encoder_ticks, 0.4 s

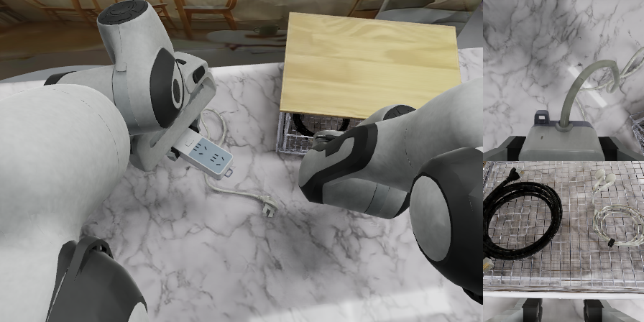R joints 0 25 2 -142 21 187 37, 529 -240 87, 35 -2 -94, -19 -98 -5, 32. L joints -8 10 -2 -125 -14 126 -8, 510 107 219, -16 -17 -97, 78 -62 -2, 48. Camera 87 40 960, 45 -4 -89, -9 -100 0
2050,2329,2068,438,2282,4174,2475,32,1956,2159,2026,621,1893,3487,1961,48

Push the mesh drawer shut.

2041,2330,2065,452,2273,4166,2464,32,1947,2108,2016,571,1844,3509,1898,6
